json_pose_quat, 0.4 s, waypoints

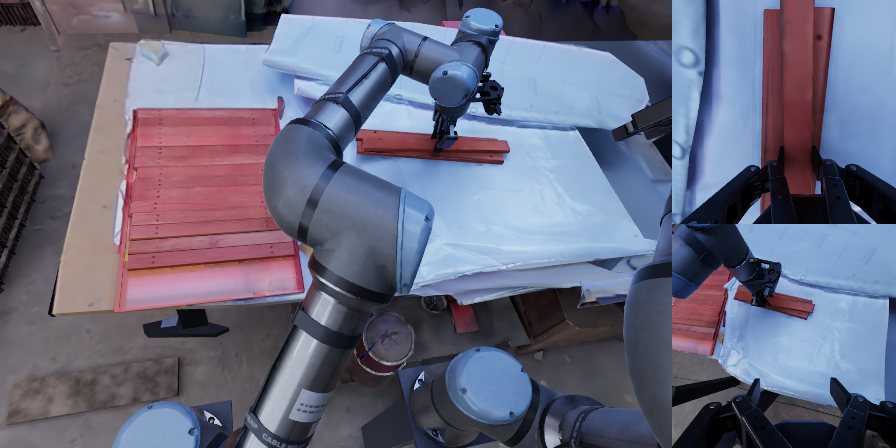R 309 -540 439, 31 23 -92, 15 -97 -19, 88. L 562 -368 174, 0 -6 -100, -99 16 -1, 35. Camera -74 85 870, 52 -19 -83, -18 -98 11
{"right": {"position": [0.309, -0.540, 0.439], "rotation": [0.109, -0.978, -0.060, -0.167], "gripper": 0.088}, "left": {"position": [0.562, -0.368, 0.174], "rotation": [0.018, 0.648, -0.761, 0.023], "gripper": 0.035}}

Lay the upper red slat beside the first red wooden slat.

{"left": {"position": [0.563, -0.368, 0.203], "rotation": [0.017, 0.648, -0.761, 0.025], "gripper": 0.000}}
